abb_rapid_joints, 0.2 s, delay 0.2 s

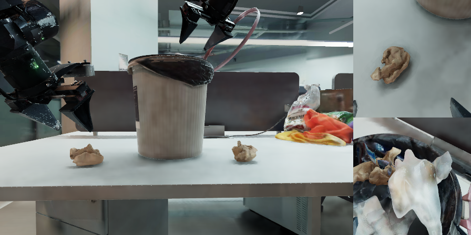R joints 24 110 120 -43 -10 -7, 495 -47 315, 65 49 -58, 60 -80 0, 87. L joints -14 76 41 -12 4 6, 337 213 97, 61 -23 -76, -35 -94 0, 86. Camera -33 -7 122, 100 2 -2, 2 -100 0
T_ROB_R: MoveAbsJ [23.7,110.0,120.0,-43.4,-9.7,-7.5], vmax, fine, tool0;
T_ROB_R: g_MoveTo 86.8;
T_ROB_L: MoveAbsJ [-14.1,75.9,40.7,-12.5,4.1,6.2], vmax, fine, tool0;
T_ROB_L: g_MoveTo 86.4;

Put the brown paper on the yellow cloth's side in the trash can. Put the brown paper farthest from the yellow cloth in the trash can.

T_ROB_R: MoveAbsJ [26.5,96.2,100.9,-40.9,-6.1,-4.1], vmax, fine, tool0;
T_ROB_R: g_MoveTo 87.8;
T_ROB_L: g_MoveTo 87.8;
